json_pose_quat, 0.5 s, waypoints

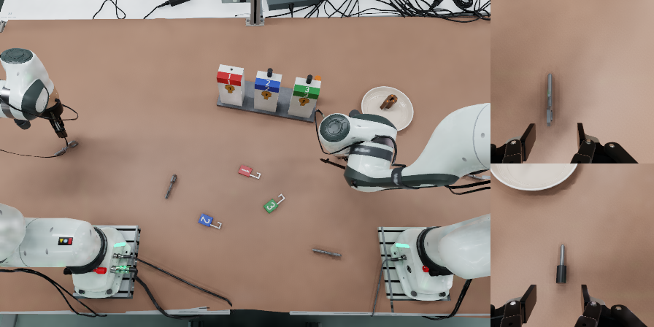R 319 -289 92, 19 -35 -92, -87 -50 1, 54. L 406 709 101, -14 26 -95, 86 51 1, 52. Camera -43 32 1043, 32 2 -95, 0 -100 -2
{"right": {"position": [0.319, -0.289, 0.092], "rotation": [0.106, 0.847, -0.491, 0.174], "gripper": 0.054}, "left": {"position": [0.406, 0.709, 0.101], "rotation": [0.129, -0.489, -0.859, -0.080], "gripper": 0.052}}

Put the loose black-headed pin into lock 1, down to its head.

{"right": {"position": [0.318, -0.289, 0.095], "rotation": [0.105, 0.847, -0.490, 0.176], "gripper": 0.055}, "left": {"position": [0.393, 0.700, 0.099], "rotation": [0.124, -0.476, -0.868, -0.066]}}
